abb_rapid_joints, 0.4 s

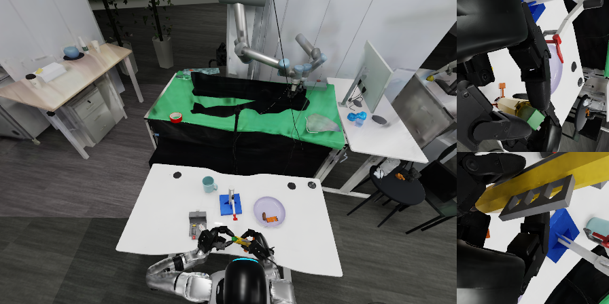R joints 15 -13 18 -37 -24 32 12, 219 -22 149, 3 91 -42, 99 2 11, 27, tips -9 67 131, -8 103 129, -48 45 62. L joints -14 69 -55 -40 -62 -4 33, 204 31 230, -9 -100 -4, -99 9 7, 16, tips 6 -77 129, 8 -97 128, -40 -46 63. Camera -86 56 1163, 66 2 -75, 5 -100 2
T_ROB_R: MoveAbsJ [15.3,-13.0,18.4,-37.4,-24.5,32.1,11.7], vmax, fine, tool0;
T_ROB_R: g_MoveTo 26.6;
T_ROB_R: Set_thumb [-9.5,66.8,131.2];
T_ROB_R: Set_index [-8.0,103.3,128.9];
T_ROB_R: Set_middle [-47.7,45.5,62.4];
T_ROB_L: MoveAbsJ [-13.5,68.7,-54.7,-39.5,-62.0,-4.4,33.3], vmax, fine, tool0;
T_ROB_L: g_MoveTo 16.5;
T_ROB_L: Set_thumb [5.9,-77.1,129.3];
T_ROB_L: Set_index [7.6,-97.1,128.4];
T_ROB_L: Set_middle [-40.1,-46.3,63.0];

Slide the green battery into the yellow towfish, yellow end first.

T_ROB_R: g_MoveTo 0.0;
T_ROB_R: Set_thumb [-9.5,67.0,131.0];
T_ROB_R: Set_index [-8.1,103.6,129.0];
T_ROB_L: MoveAbsJ [-13.4,68.6,-54.8,-39.7,-61.8,-4.4,33.7], vmax, fine, tool0;
T_ROB_L: g_MoveTo 27.7;
T_ROB_L: Set_thumb [5.8,-76.1,129.7];
T_ROB_L: Set_index [7.3,-98.3,128.8];
